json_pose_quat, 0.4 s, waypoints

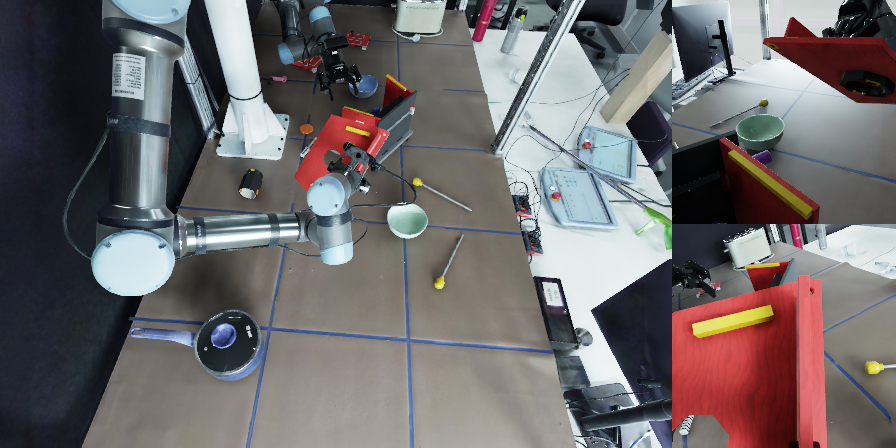R 415 -418 263, 20 78 -59, 87 -41 -26, 9. L 366 -56 251, 35 -80 -48, -92 -39 -4, 88. Camera 404 -1125 1024, -3 57 -82, 100 7 1
{"right": {"position": [0.415, -0.418, 0.263], "rotation": [0.333, -0.782, -0.427, -0.309], "gripper": 0.009}, "left": {"position": [0.366, -0.056, 0.251], "rotation": [0.268, 0.712, -0.484, 0.432], "gripper": 0.088}}

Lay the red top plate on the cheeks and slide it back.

{"right": {"position": [0.415, -0.335, 0.309], "rotation": [0.450, -0.693, -0.417, -0.378], "gripper": 0.000}, "left": {"position": [0.361, -0.114, 0.324], "rotation": [0.345, 0.523, -0.544, 0.558], "gripper": 0.087}}
